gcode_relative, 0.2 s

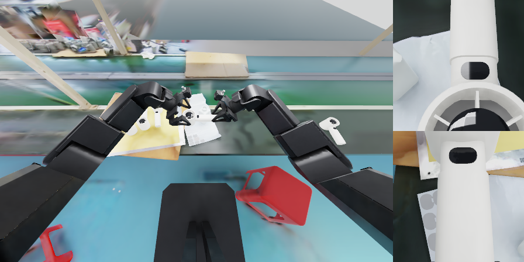R 519 -59 172, -1 70 -71, 100 0 -1, 32. L 526 57 180, 1 -69 -72, -100 -1 -1, 92. Base. Camera 217 25 571, 50 -1 -87, -1 -100 1

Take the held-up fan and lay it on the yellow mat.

T1 G91 G1 X0.0 Y0.0 Z0.0 A0.1 B0.0 C0.1 S0.0
T2 G91 G1 X-3.4 Y-3.7 Z-4.3 A-0.2 B0.6 C0.0 S89.6
